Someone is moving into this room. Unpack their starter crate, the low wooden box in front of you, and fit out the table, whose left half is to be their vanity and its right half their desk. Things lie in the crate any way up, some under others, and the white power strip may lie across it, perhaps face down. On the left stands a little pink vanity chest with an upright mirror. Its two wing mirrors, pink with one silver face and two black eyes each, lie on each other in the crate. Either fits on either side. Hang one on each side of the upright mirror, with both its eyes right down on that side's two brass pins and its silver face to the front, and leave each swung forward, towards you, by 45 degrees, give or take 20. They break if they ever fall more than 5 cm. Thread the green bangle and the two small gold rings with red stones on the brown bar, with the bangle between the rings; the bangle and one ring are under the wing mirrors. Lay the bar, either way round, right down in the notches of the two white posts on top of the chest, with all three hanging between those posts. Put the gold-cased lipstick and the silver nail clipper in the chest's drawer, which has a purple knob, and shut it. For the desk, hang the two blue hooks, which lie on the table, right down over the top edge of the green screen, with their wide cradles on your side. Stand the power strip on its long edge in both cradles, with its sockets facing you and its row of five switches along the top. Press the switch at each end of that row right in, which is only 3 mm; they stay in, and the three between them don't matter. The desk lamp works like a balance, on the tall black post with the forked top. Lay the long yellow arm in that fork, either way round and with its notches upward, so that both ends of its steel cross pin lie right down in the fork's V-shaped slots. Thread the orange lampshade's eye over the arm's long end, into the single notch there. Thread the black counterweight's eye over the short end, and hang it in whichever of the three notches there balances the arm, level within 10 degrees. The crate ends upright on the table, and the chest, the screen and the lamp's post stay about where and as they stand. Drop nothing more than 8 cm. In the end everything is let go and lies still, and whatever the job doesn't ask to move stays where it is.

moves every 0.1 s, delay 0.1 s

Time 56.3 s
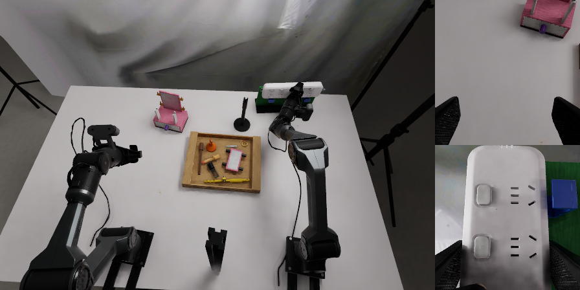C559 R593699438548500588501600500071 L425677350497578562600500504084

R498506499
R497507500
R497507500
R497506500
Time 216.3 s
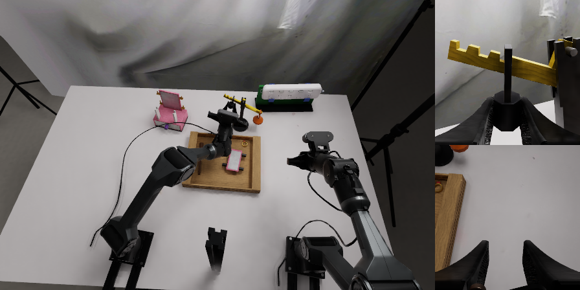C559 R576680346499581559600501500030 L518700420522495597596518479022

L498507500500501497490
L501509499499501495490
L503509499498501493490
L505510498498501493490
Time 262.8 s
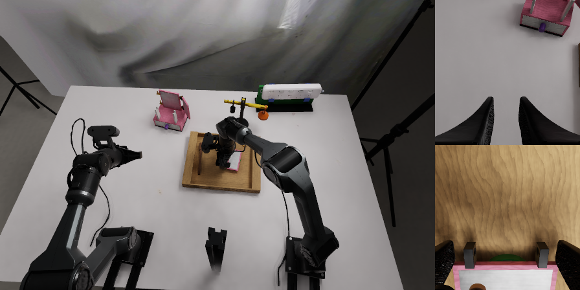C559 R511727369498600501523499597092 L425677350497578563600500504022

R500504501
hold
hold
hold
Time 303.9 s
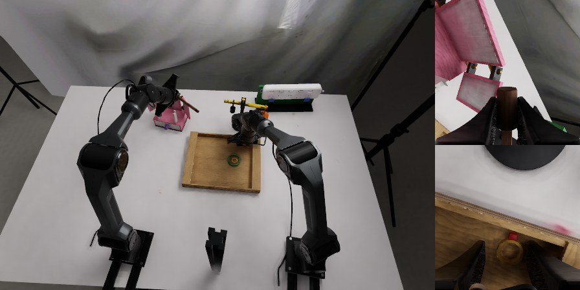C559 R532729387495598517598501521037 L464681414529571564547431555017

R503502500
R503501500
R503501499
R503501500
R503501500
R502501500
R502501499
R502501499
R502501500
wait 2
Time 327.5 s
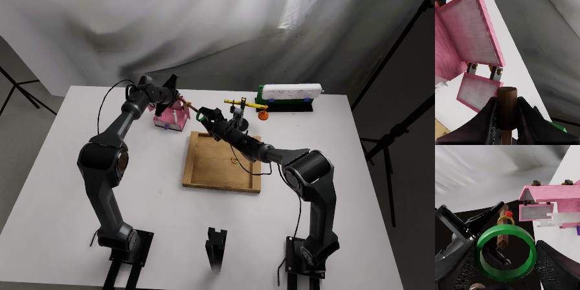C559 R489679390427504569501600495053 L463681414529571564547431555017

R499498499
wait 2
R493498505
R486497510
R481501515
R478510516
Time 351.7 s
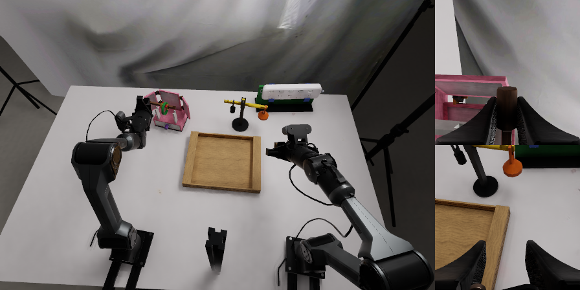C559 R559680356484571569599513510035 L432692417499517599504402517017

R524504485493504495500 L498518504507500500490
R520502488494503496500 L499508502504500500490
R517500490496503497500
R517499491496503497500 L499498501
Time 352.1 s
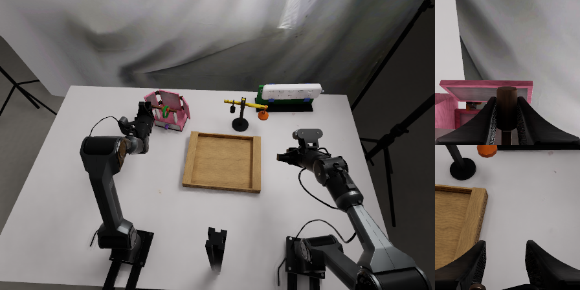C559 R568681351492577563600507504035 L431698418498511599504401512017

R514498493497502498500
R511498495497502498500
R508498496
R506497497499501500500
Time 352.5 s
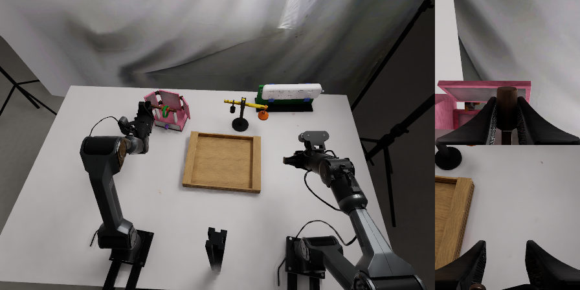C559 R573681347496580560600503502035 L431698418498511599504401511017

R506497497499501500500
R505498497499501500500
R505498498498502500500
R503498499
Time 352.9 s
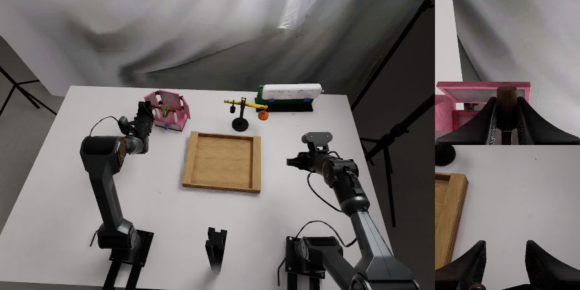C559 R576681346498581559600501501035 L431698418498510599504401510017

R501498501
R499497502
R499497502
R499497502
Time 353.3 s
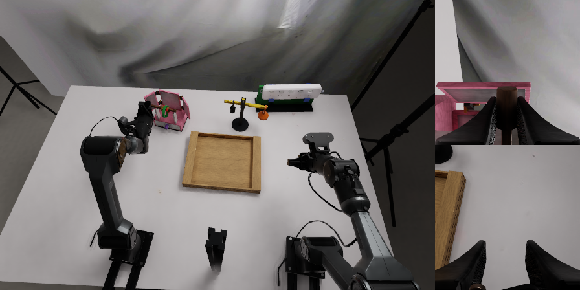C559 R577681345499581558600501500035 L431698418498510599504401510017

R499497502
R498498502
hold
hold
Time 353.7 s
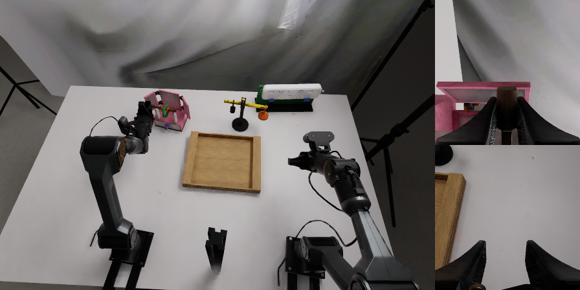C559 R577680346499581559600501500035 L431698418498510599504401510017

hold
hold
L501504499503500499490
L501507499505501499490
L501507499504501499490
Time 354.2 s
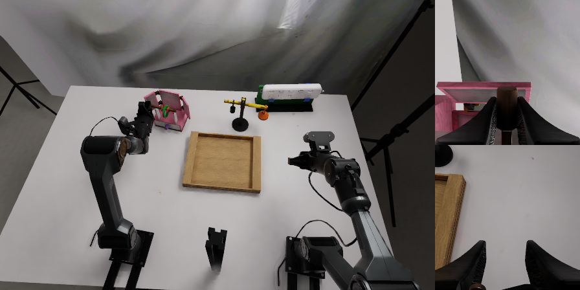C559 R577680346499581559600501500035 L431698418498509600504400509017

L501507499
L501506498
L500506498
L500504498
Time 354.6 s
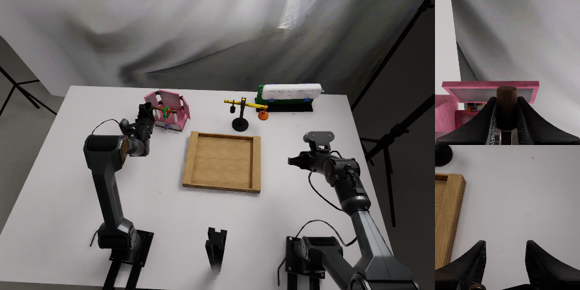C559 R577680346499581558600502500035 L431700418499506600503400506017

L500504499
L500504499
L500503498
L501503500
L501504501
L501504502
L501503503
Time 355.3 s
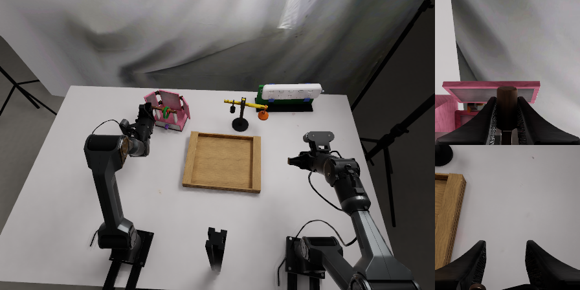C559 R577680346499581558600502500035 L431700418499505600502400505017

L502503503
L502503503
L501504502500500500490
L500505501501500499490
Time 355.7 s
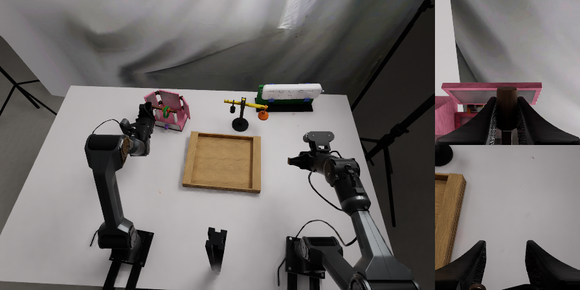C559 R577680346499581558600502500035 L431701419499505600502400505017

L500506500502501499490
L500504500503501498490
L501501500503501498490
hold
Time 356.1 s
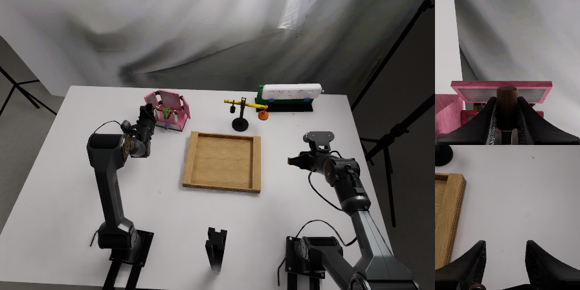C559 R577680346499581558600502500035 L432703419500504600501400504017

L500498500
L500498500
L500498500
L500498500
L500498500
L500498500
L500498500
L500498500
L500498500
L500498500
L500498500
L500498500501500501521
L500498500501500500521
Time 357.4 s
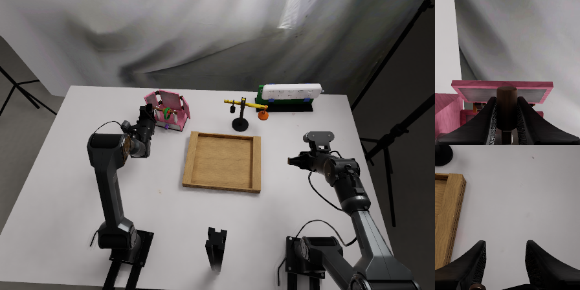C559 R577680346499581558600502500035 L432703419500503600500400503018

L500498500501500500516
hold
hold
hold
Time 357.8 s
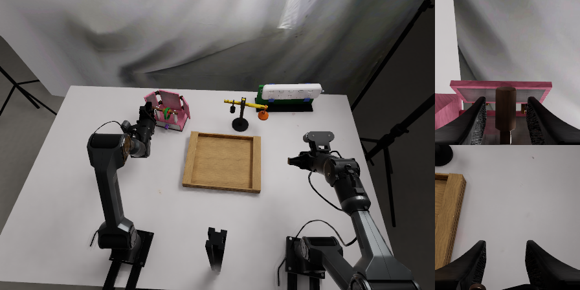C559 R577680346499581558600502500035 L432703419500503600500400503036

hold
L500499496500500501500
L500499492498500501500
L501501477493500500500
L502502464488500500500
L502505464486500500500
L501510470485500500500
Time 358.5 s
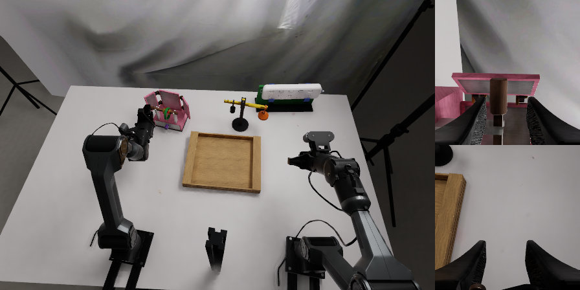C559 R577680346499581558600502500035 L432700412500505600500400505036

L501516474484500500500
L502516474481502507500
L503514473480503514500
L504511473479505519500
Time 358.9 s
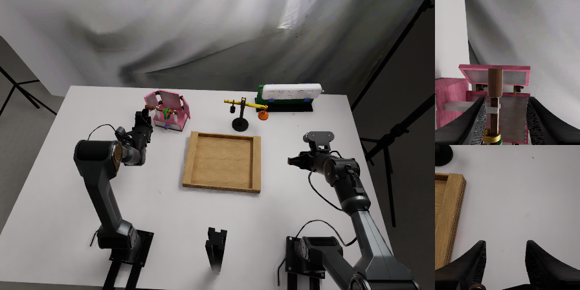C559 R577680346499581558600502500035 L431698405501513599503401513036

L505510472479507521500
L506510470479508521500
L506509469479508521500
L505509468479508521500
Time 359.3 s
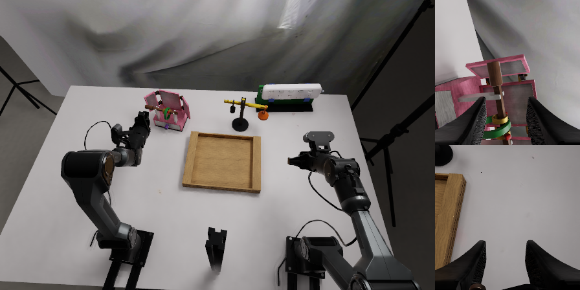C559 R577680346499581558600502500035 L432694398502525597526406523036

L505509467479509522500
L505509466479510522500
L505509465479510522500
L504508464479510521500
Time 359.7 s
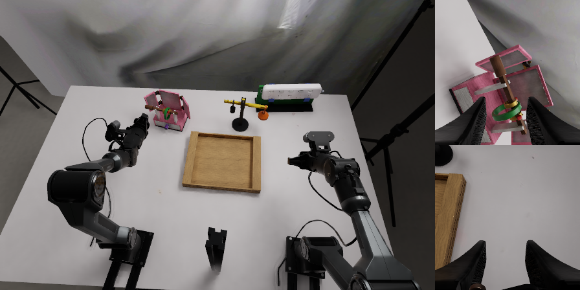C559 R577680346499581558600502500035 L432690391503536593550419530036

L503508462479510521500
L501508461479511520500
L500508460479511519500
L498507460479511519500
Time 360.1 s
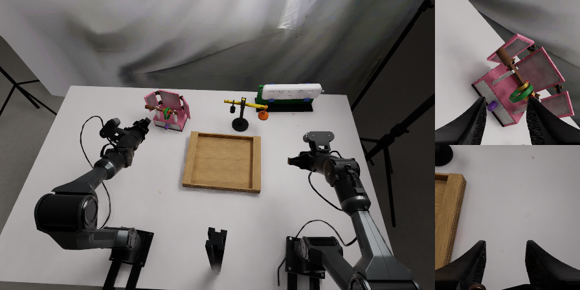C559 R577680346499581558600502500035 L432686382503547588570436532036

L496505460480512520500
L494503460481512520500
L494501460481513520500
L493500459481513518500
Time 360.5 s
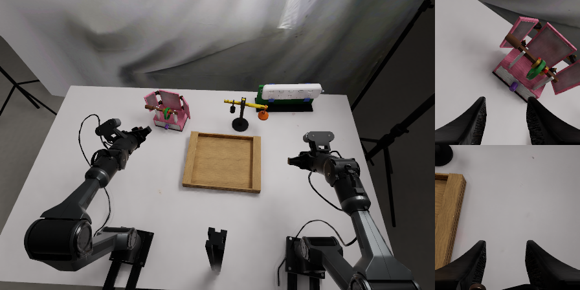C559 R577680346499581558600502500035 L431683372502558581587459527036

L493500458481513517500
L494500459482512516500
L496502462483511513500
L496503466484510511500
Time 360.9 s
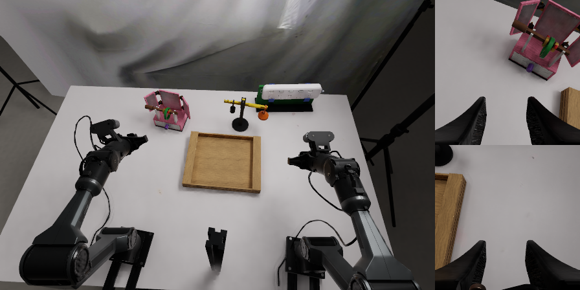C559 R577680346499581558600502500035 L428679363500566575596480518036

L497506474487507507500
L499507476488505505500
L500507478489504504500
L500506478489504504500
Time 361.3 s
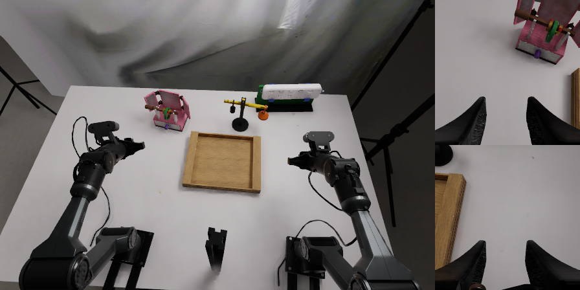C559 R577680346499581558600502500035 L426677358499570571599491511036

L499506478489504504500
L499506479489504504500
L498506479489504504500
L499506479489504504500
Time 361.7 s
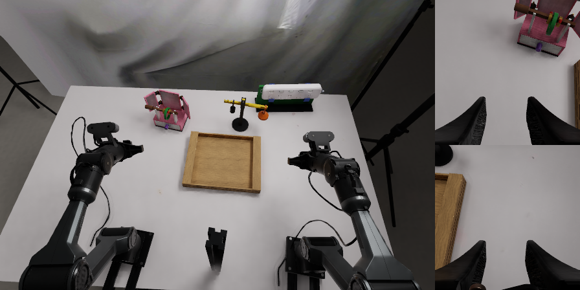C559 R577680346499581558600502500035 L426676355498572569600496508036

L499507481490503502500
L500508483490502501500
L501509486491501500500
L502509487492501499500
